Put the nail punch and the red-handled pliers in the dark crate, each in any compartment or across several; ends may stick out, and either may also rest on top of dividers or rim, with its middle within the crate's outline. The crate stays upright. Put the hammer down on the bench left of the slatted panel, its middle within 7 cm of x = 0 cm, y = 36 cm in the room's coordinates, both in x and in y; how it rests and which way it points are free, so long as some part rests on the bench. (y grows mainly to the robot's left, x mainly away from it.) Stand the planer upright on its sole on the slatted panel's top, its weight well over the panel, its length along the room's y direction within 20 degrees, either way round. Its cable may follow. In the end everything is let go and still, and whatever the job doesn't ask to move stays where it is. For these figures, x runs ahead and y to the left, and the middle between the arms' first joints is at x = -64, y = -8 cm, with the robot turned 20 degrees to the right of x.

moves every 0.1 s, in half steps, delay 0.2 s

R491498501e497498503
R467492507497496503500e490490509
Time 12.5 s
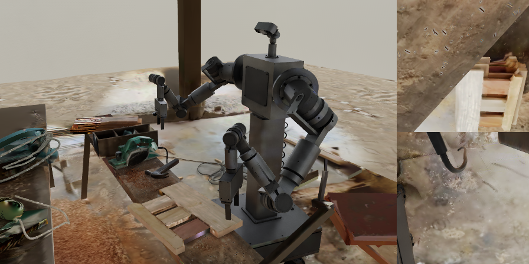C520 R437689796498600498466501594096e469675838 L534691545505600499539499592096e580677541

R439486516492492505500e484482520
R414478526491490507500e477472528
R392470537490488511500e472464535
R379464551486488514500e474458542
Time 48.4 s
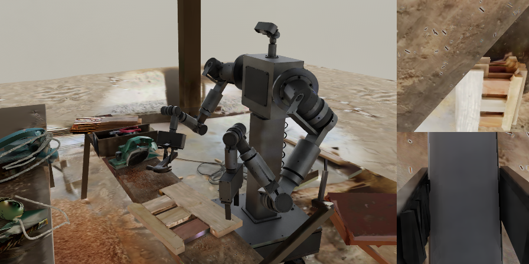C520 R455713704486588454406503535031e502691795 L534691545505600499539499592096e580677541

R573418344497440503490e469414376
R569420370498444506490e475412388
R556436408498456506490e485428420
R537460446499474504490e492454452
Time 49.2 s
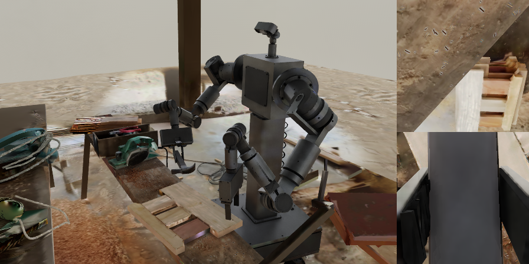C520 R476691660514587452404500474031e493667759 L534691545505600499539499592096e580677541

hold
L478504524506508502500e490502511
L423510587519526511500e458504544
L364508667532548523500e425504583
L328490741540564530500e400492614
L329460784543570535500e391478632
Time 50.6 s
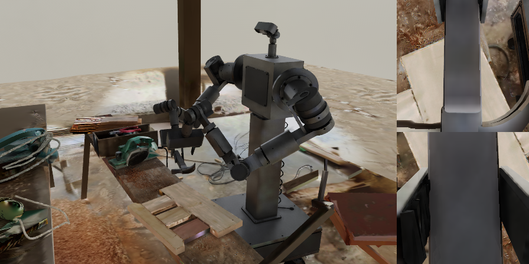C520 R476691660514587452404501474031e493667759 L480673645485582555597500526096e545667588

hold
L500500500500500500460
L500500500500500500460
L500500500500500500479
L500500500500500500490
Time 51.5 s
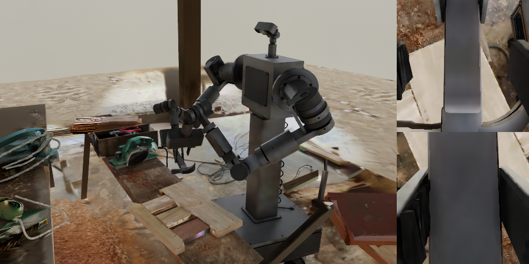C520 R476691660514587452404501474031e493667759 L480673646485582555597500526051e545667588

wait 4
L496536511e516516502
L493602530500502500500e542544507
L500616530e548546507
L507560511e525524503
L504512500
hold
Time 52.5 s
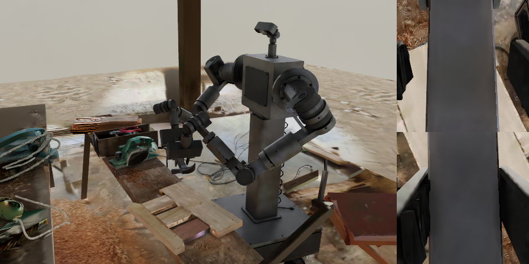C520 R476691660514587452404501474031e493667759 L478688650485582556597501525051e552673589

hold
hold
L500500500500502500460
L500500500500502500460
L500500500500500500470
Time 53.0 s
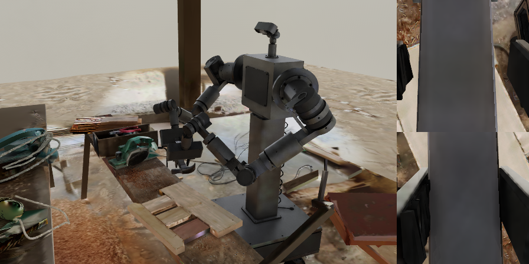C520 R476691660514587452404501473031e493667759 L479690650486582556597500525041e552674589

L500500500500500500470
L500500500500500500470
hold
hold
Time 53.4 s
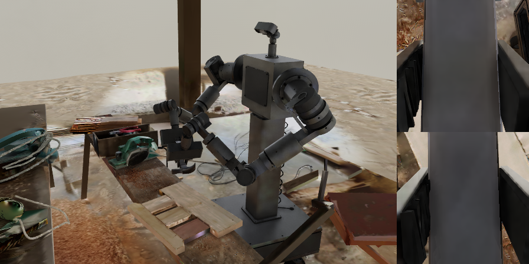C520 R476691660514587452404501474031e493667759 L479690650486582556597500525031e552674589

hold
hold
R500500500500500500538
R500500500500500500538
R500500500500500500524
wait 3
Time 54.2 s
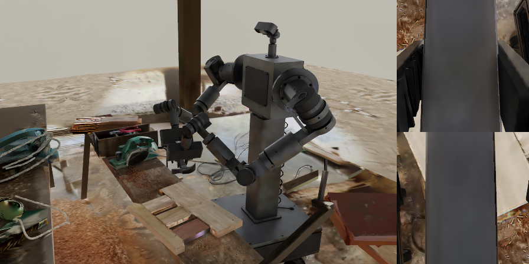C520 R476690660514587452404501473069e493667759 L479690650486582556597500524031e552674589

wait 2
R497482509
R494462521
R489434534
R486412544
R485408546
R485408546
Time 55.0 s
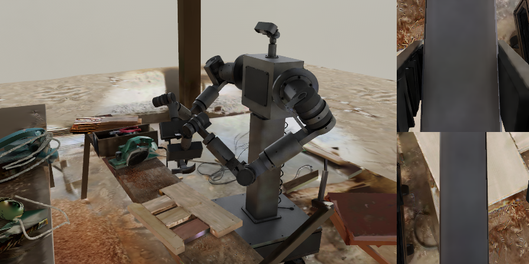C520 R475680666514587452404501473069e490665758 L479690650486582556597500524031e552674589

R491448524
R496486505
Re508500495
Re508500495
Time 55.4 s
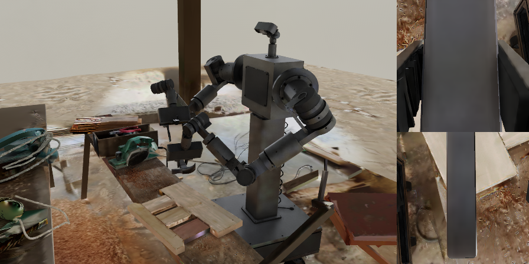C520 R473665673514587452404500473069e485660757 L479690650486582556597500524031e552674589

hold
hold
hold
hold
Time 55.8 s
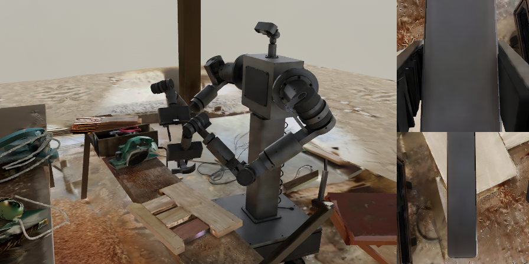C520 R473665673514587452404500473069e485660757 L479690650486582556597500524031e552674589

hold
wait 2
L500500496502498501490e505504498
L496502475504492501490e515514495
L493508449508484501490e528524489
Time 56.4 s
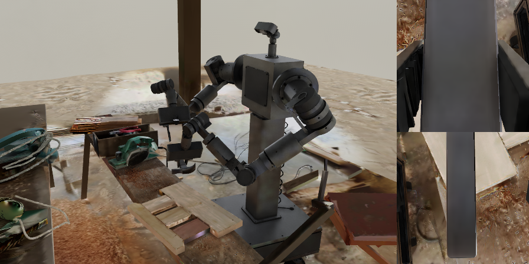C520 R473665673514587452404501474069e486660757 L479690650486582556597500524031e552674589

L494514423513476500490e542536484
L497522394513470499490e554542480
L506532368511464498490e564546477
L515538337511454500490e578550473
